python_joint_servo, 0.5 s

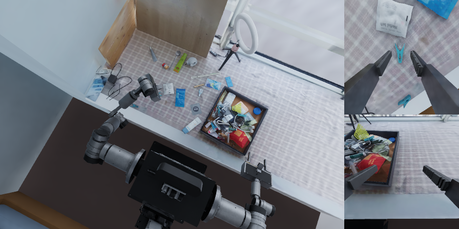R joints 64 -70 -68 -137 28 64 1, 316 -407 135, 78 -1 -62, -1 -100 0, 92. L joints -112 -79 117 -108 -24 109 9, 443 322 61, 15 -15 -98, -70 -71 0, 38. Camera 99 51 1408, 18 9 -98, 43 -90 0
right.servo_j([1.124, -1.228, -1.184, -2.399, 0.494, 1.122, 0.023])
right.gripper.move(0.092)
left.servo_j([-1.947, -1.385, 2.041, -1.884, -0.425, 1.910, 0.162])
left.gripper.move(0.038)

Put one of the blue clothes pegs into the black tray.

left.servo_j([-1.899, -1.371, 2.039, -1.850, -0.402, 1.835, 0.187])
